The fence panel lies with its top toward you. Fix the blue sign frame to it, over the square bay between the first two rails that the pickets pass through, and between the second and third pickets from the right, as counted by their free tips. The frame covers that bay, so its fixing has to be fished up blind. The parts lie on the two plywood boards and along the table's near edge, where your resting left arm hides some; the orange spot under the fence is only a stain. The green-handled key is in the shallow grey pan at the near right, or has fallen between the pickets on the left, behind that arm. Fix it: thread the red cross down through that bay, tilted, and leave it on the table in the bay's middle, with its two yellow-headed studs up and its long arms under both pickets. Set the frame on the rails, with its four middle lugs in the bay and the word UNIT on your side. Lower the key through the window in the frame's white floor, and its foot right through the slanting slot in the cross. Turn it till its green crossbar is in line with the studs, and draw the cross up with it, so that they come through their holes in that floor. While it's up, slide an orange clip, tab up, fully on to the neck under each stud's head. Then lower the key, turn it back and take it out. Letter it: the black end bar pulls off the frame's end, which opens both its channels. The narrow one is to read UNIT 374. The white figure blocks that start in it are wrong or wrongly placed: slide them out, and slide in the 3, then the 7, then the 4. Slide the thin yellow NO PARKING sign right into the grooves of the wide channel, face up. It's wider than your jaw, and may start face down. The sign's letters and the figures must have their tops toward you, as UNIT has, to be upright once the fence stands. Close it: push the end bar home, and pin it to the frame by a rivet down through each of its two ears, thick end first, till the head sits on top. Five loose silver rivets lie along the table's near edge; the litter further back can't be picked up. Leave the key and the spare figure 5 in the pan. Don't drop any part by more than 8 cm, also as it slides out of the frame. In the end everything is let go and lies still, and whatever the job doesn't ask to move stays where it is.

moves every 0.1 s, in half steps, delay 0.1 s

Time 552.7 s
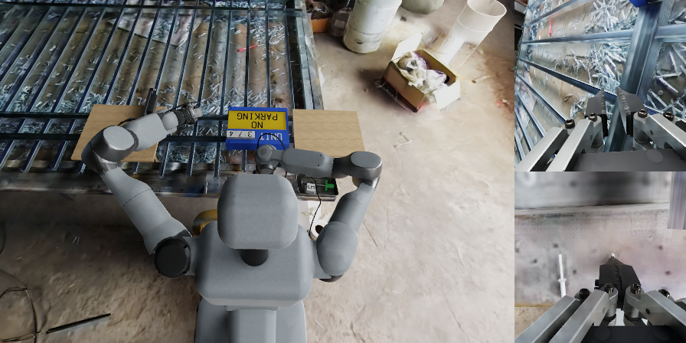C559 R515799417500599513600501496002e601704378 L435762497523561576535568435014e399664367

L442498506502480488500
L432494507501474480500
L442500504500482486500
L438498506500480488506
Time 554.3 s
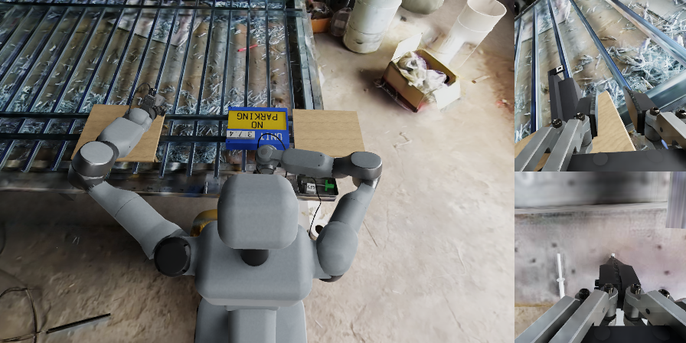C559 R516799417500599513600501496002e601705378 L392757502502558581590534474028e387674358

L448492506494482491500
L456494503495486493505
L456500501490484489500
L450496504490482489500
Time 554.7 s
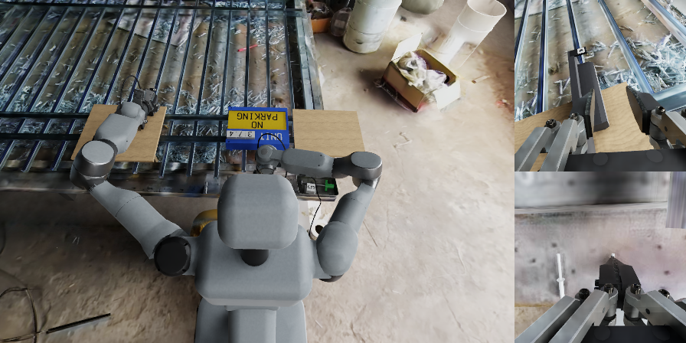C559 R516799417500599513600501496002e601705378 L381756503496564577596523485036e388675360

L470496503495490495500
L474498500495492497500
L473502498495490495500
L472498501495490495500
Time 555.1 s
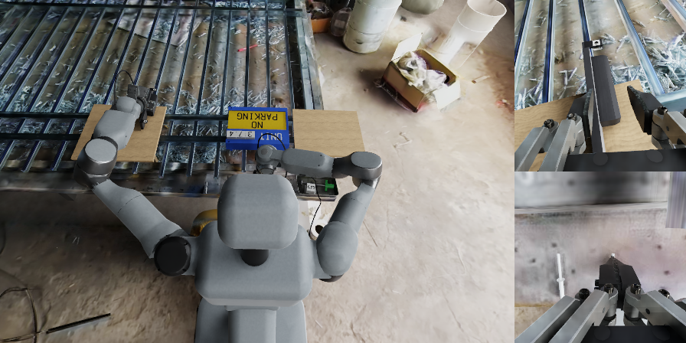C559 R516799417500599513600501496002e601705378 L377755504495566575598519491036e389676361

L474500500495492497500
L476498500495492497500
L477500498495492495500
L478498500495492497500
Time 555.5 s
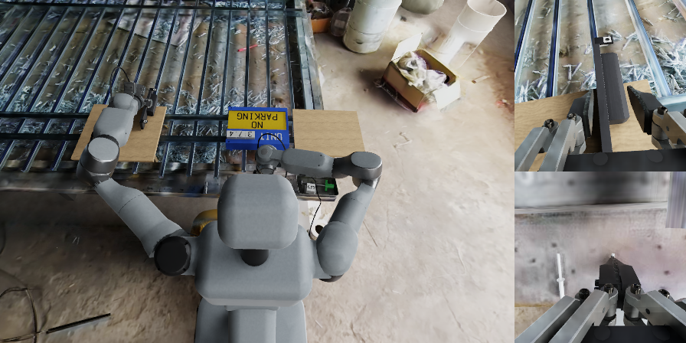C559 R516799417500599513600501496002e601705378 L374755505493569572599515495036e390676363

L482500499498494498500
L488500500
L489502498
L491502497
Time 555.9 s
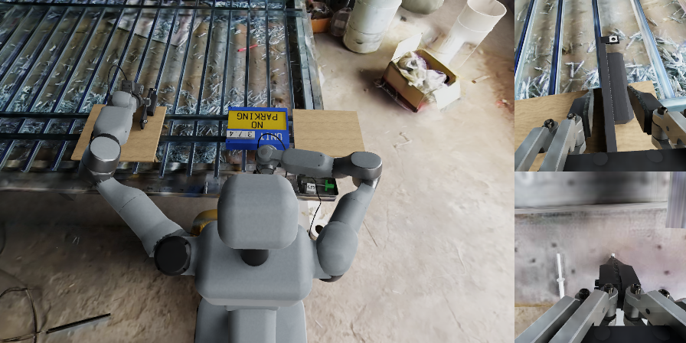C559 R516799417500599513600501496002e601705378 L372754505492570571599513498036e391677364

L493502497
L493502497
L493502497
L495502497
hold
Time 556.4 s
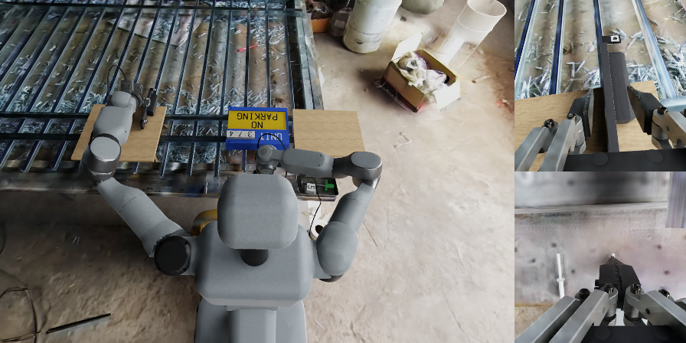C559 R516799417500599513600500496002e601705378 L372755505492570571599514498036e391677364

hold
hold
L495516505498500500489
L494528513498500500489
L494532515500500502493
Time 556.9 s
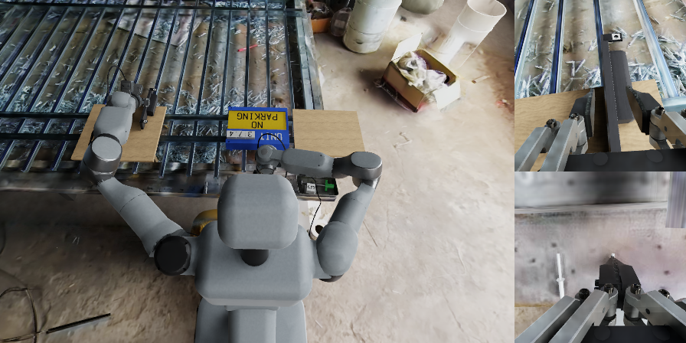C559 R516800417500599513600500496002e601705378 L371756505492570571599513498031e391678365

L496524513
L497514509
L499510508
L502510510
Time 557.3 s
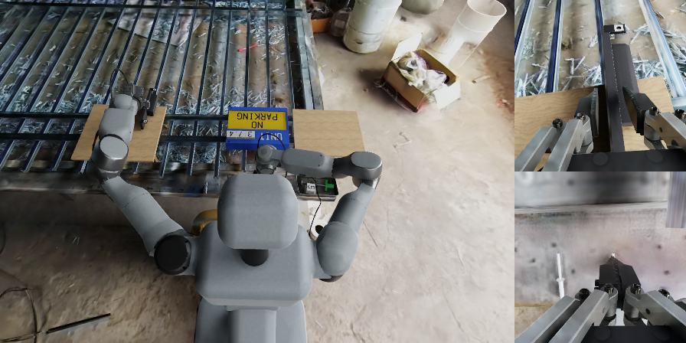C559 R516800417500599513600500496002e601705378 L370761507491570571599514498027e394681368

L502512510
L502512510
L500510510
L501508508e514502512
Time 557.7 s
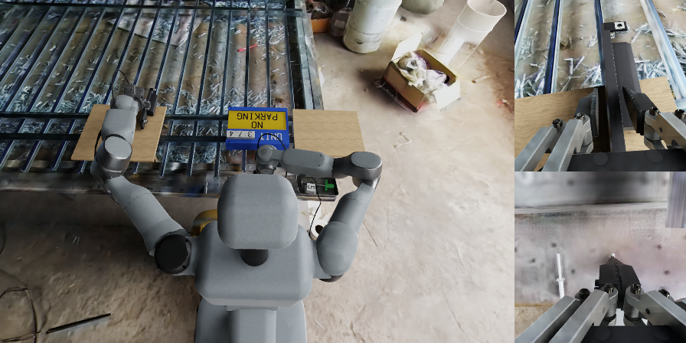C559 R516800417500599513600500496002e601705378 L370764509491570571599514498027e395683369

L503502506500500500473
L498500500498500502473
L498496502500500500484
L500496502500500500489
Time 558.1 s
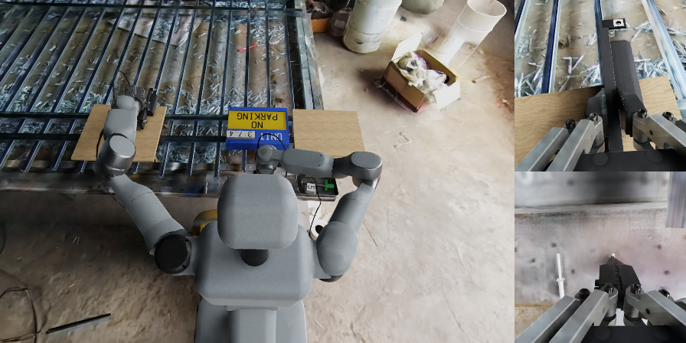C559 R516800417500599513600500496002e601705378 L370765509491570570599514498012e397684371

L500496502500500500489
L503496504502500500489
L503496504
L503496504
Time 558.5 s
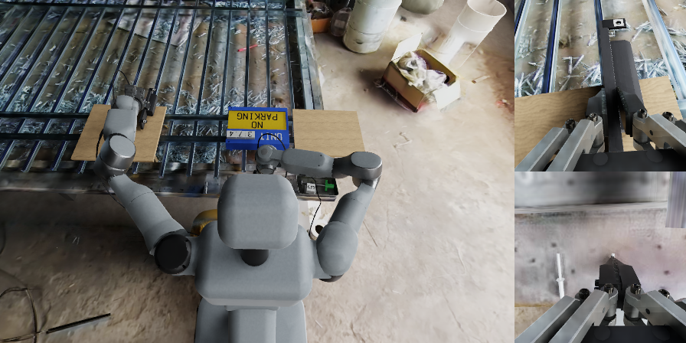C559 R516800417500599513600500496002e601705378 L370765509491570571599514498012e397684371

L500496502
L500496502
L500496502
L500496502
L500496502
L503496504
L503496504
L500496502
L500496502
L502496502
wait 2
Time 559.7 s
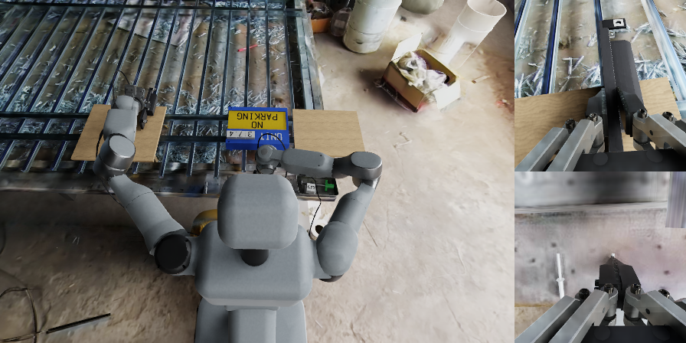C559 R516800417500599513600500496002e601704378 L370764509491570571599514498012e396683370

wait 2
R500490500 L502472500
R500480500 L506444499
R497464505 L531452493502498500490
R494450511 L558478484504498497490
R492454513 L568500483503500495490
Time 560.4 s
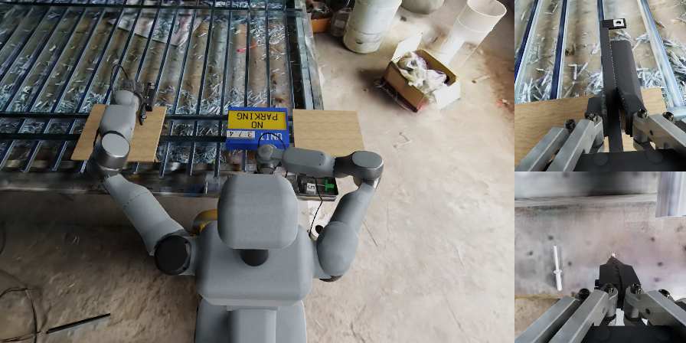C559 R517796416501599511600499496002e602703377 L374756508490569572599514501012e394677367

R490454516507496503499 L570502484503500495490
R491450518509494503499 L572506482503498495490
R491444522509494505499 L582508480505498493490
R491458518507496505499 L560506484
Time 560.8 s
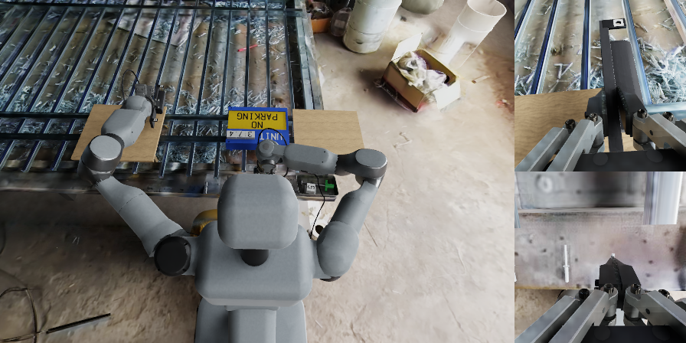C559 R517788417500599514600500500002e603699377 L387757504490566574599510504012e391674363

R490458524511492506499 L558506484501500496490
R488454528515484508499 L562504484503498495490
R489446534518484509499 L580506481503500495490
R490460524513490506499 L556506485
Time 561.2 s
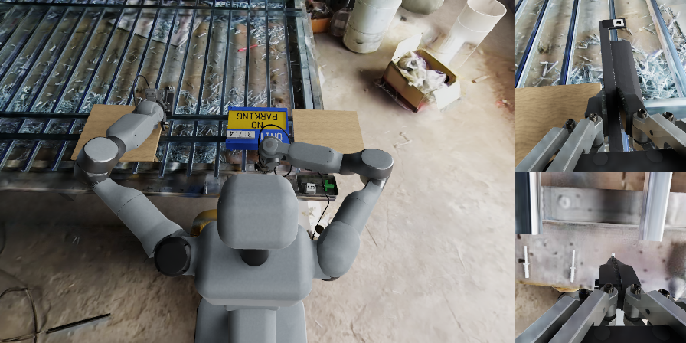C559 R516783421496598520600503507002e606697375 L397758502490565575600508506012e390673361

R490464526513490506499 L556506485501502496490
R487460531518484509499 L562504484
R490456536520484509499 L578506479499500496490
R489466522513488506499 L559504486
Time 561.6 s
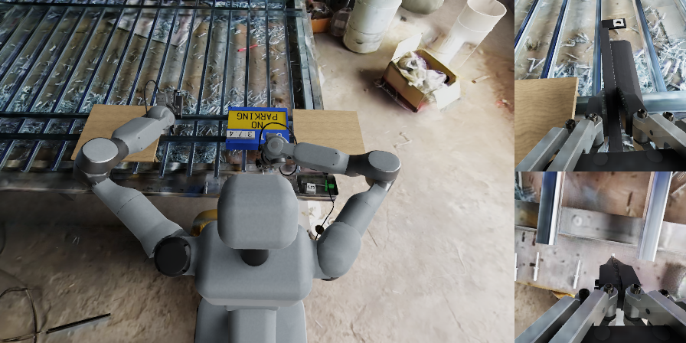C559 R515777425489595528598506517002e610696372 L408759498491565576600506507012e390673361

R489468522513488506499 L559504486
R489466530518484509499e520484485 L562504484500502498490
R489464534518484509499e523482480 L582506480499504496490
R496474523513490504499 L557502487
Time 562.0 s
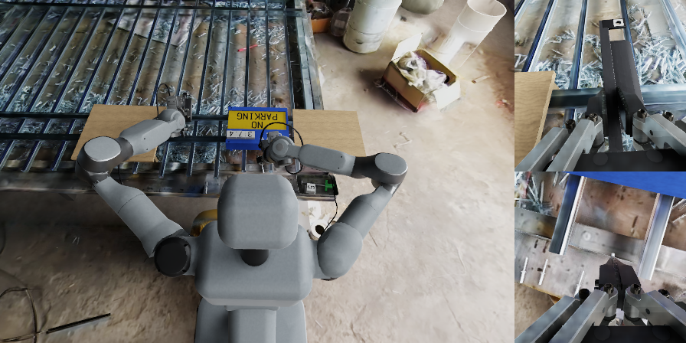C559 R514773430482592536596508528002e614694369 L420760495492565575600504507012e391672362

R494474523513488506499 L557504487497504496490
R490470528515484508499 L562506484
R493466532517484507499e519480481 L578506481495504497490
R489472522513488506499e510472488 L558506484495504497490
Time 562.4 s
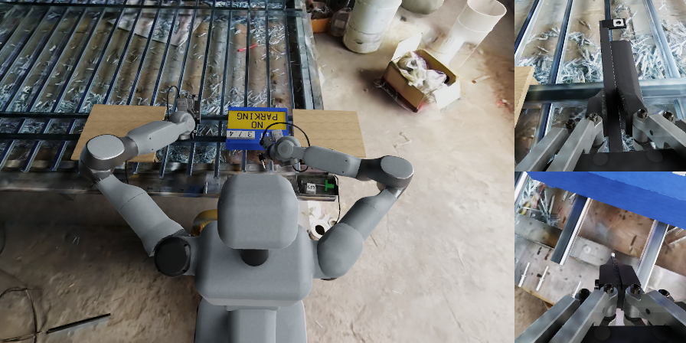C559 R513769435473586542591509540002e618693365 L434760491495567574600502506012e394671365

R496474523511488504499 L554506485496504499490
R492470528513484508499 L562508482496504499490
R495466533515484508499 L580508481495506497490
R496474525511488506499e507468491 L552506485
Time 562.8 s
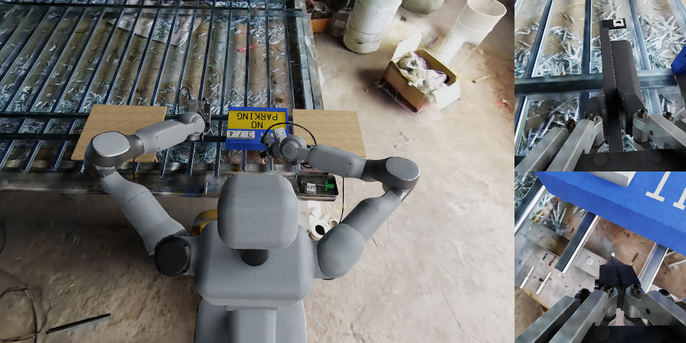C559 R512766438466583545587508549002e620691363 L444761488497569573600500504012e396670367

R492470528511484506499e505460491 L553510487498504498490
R496464539515478506499 L562516484496504499490
R500468536511482506499 L560516484
R500470536511478506499 L539522493
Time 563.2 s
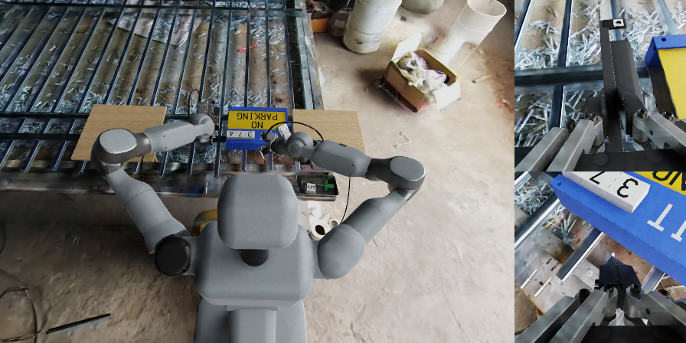C559 R511762442457578545579508561002e622687361 L455763486499570571600499502012e400670370

R495464541513470506499e496464499 L528534497
R498464547509468507499e487454506 L518528497
R498460551511466504499 L506512499
R499462553511466504499
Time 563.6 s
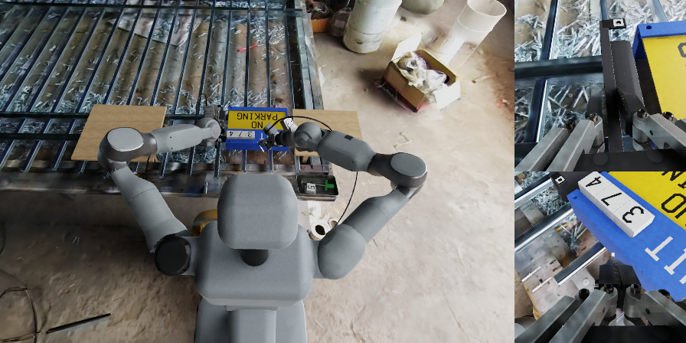C559 R509757448442573536559507581002e620682362 L460767485500571571600499501012e403672373

R498462551509466505499
R498464551509466505499e457476535
R498464551509466507499e450480541
R500472551509468505499
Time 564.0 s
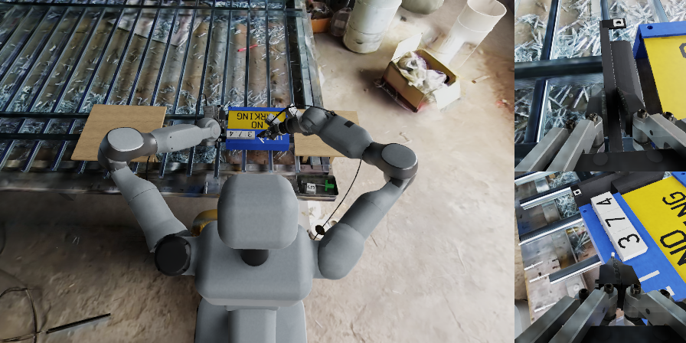C559 R508753454431569523537506593002e614680367 L460768485500571571600499501012e403672373

R500478549509470503499
R499484533506484501499
R501486530504486501499
R496488523505480503499
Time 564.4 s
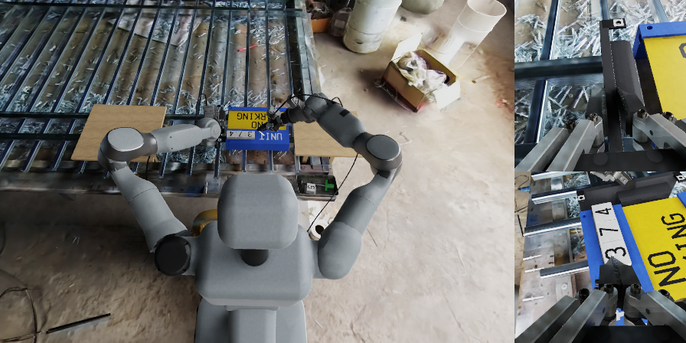C559 R508751460427567512520504598002e605680374 L460768485500571571600499501012e403672373

R495490529507484503499
R499490520504492501499
R497488517504490501499
R492488515505484503499
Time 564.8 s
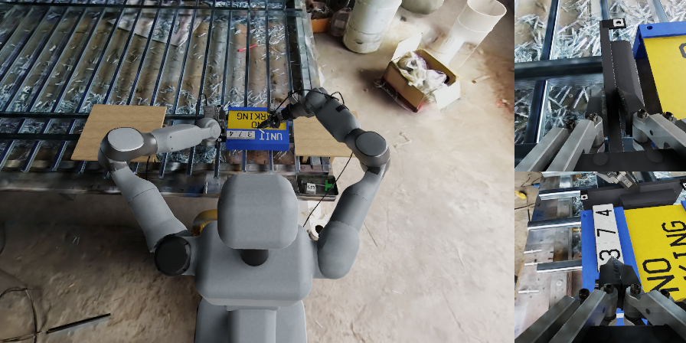C559 R508751463425566505508502600002e597683379 L460768485500571571600499501012e403672373

R493490521505484503499
R498490523504486501499
R497488519504494501499
R496486513
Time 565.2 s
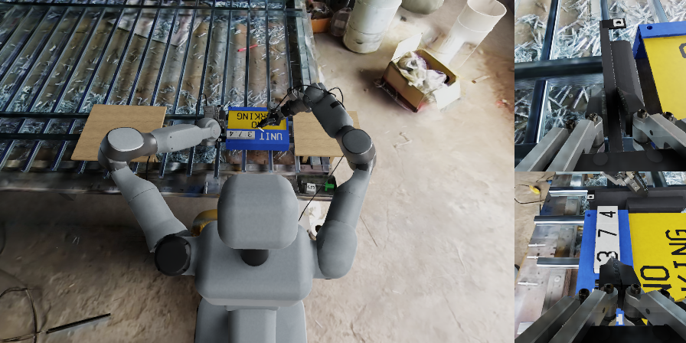C559 R507751465424565498499502600002e590686383 L460768485500571571600499501012e403672373

R497486505
R496486503
R496486503
R496486503
R496486503
R496486503
R496486503
R496486503
R496490503
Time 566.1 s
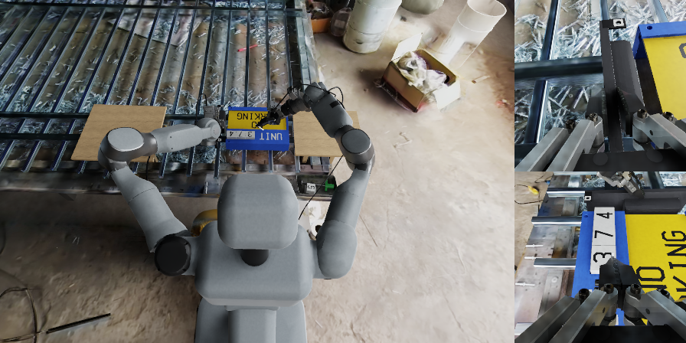C559 R507751466424565499500501600002e590686383 L460768485500571571600499501012e403672373

R498494500
hold
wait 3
L504500499
L510502498
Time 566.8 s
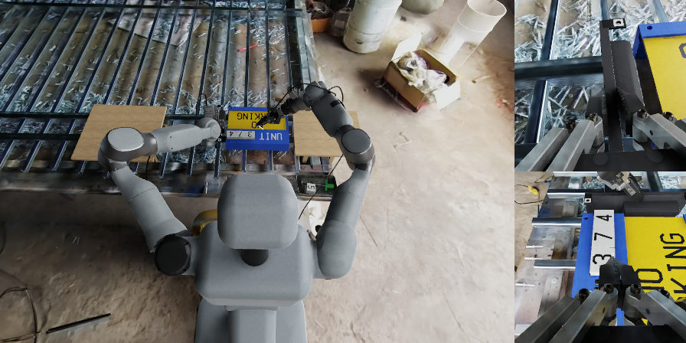C559 R507750466424565499499500600002e590686383 L460767485500571571600499501012e403672373

L512504498498502498490
L512506498
L512502498
L518502497
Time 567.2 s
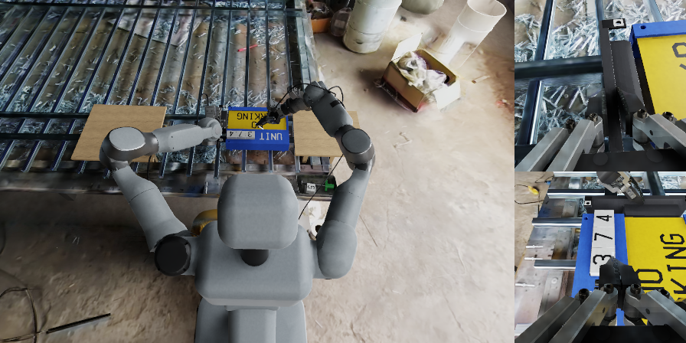C559 R507750466424565499499500600002e590686383 L462768485501571570600499500012e404672374

L522500498
L522502498
L526502498
L522502498
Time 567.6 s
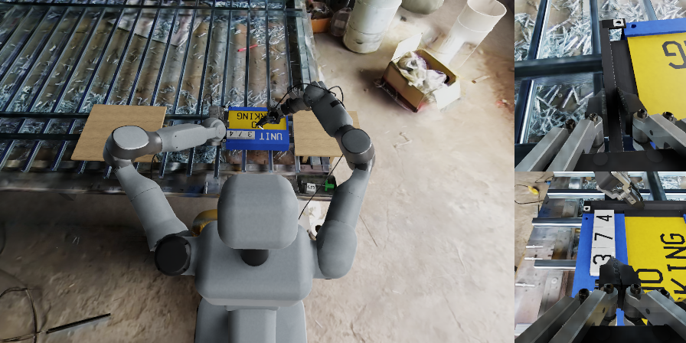C559 R507750466424565499499500600002e590686383 L466768485501571570600499500012e406672375

L512502500
L510502500
L512500500
L514500500
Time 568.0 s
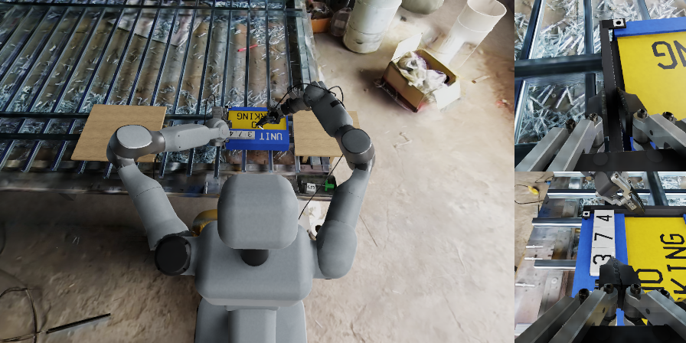C559 R507750466424565499499500600002e590686383 L469769485501571570600499500012e408673377

L512500500
L506500501
L504500499
L504500499
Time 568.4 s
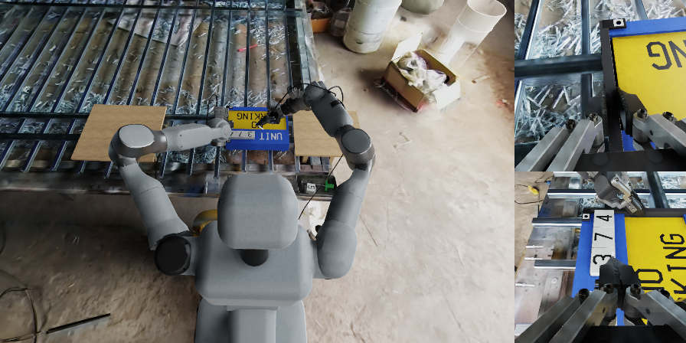C559 R507750466424565499499500600002e590686383 L471769485501571570600499500012e409673377

L504500499
L504500499
L504500499
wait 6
L500500500500500500507
L498498500
L496498499500500500514
L494498499500500500505
L484486499
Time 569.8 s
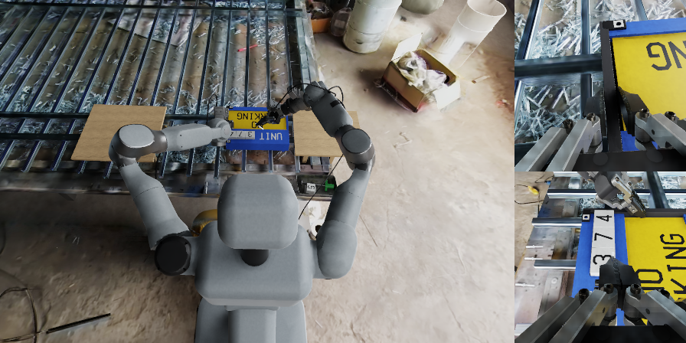C559 R507750466424565499499500600002e590686383 L470768485501571570600498501017e409673377

L477476498
L455490499
L447508501
L451520496
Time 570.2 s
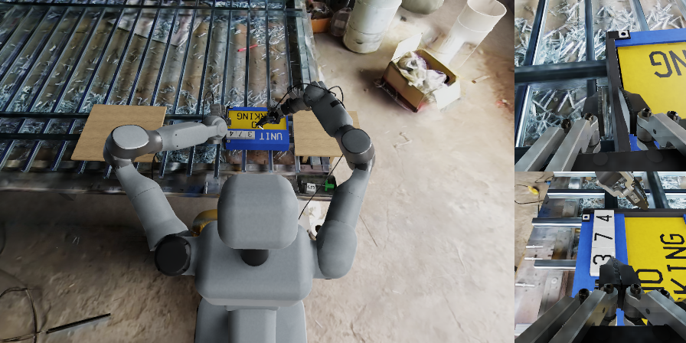C559 R507750466424565499499500600002e590686383 L466765485502571571600497500017e406672375

L471524495
L483530495
L487530496
L488526498
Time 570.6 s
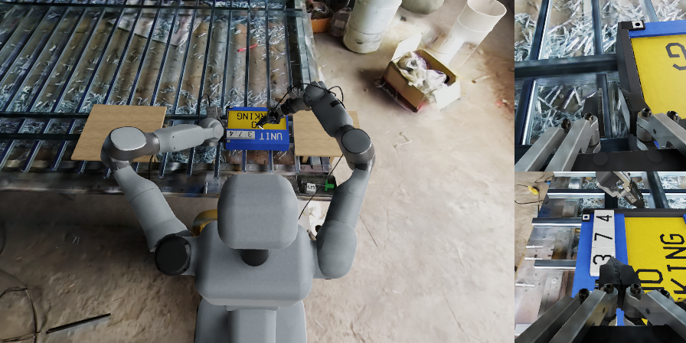C559 R507750466424565499499500600002e590686383 L464769485502571571600497500017e405673374

L488520498
L491514497
L497512496
L501508496
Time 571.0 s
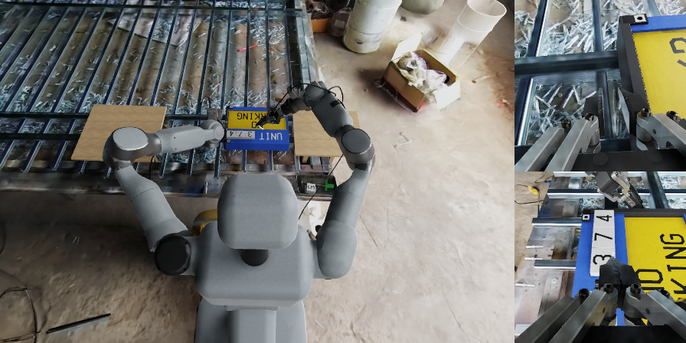C559 R507750466424565499499500600002e590686383 L464771485501571571600498500016e405674375

L505508495
L505508495
L503508495
L503508493
